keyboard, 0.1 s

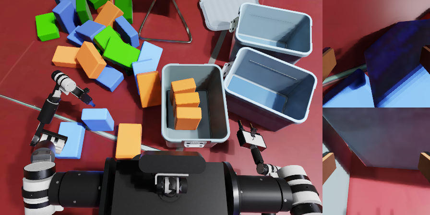R 498 1210 436, -1 36 93, 93 35 -13, 74. L -425 1175 561, 22 98 0, 78 -17 -60, 74. Camera 1406, 0 91 41, 100 0 0

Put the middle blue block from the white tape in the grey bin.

L> a4 r8 s4 i2 e5 l3
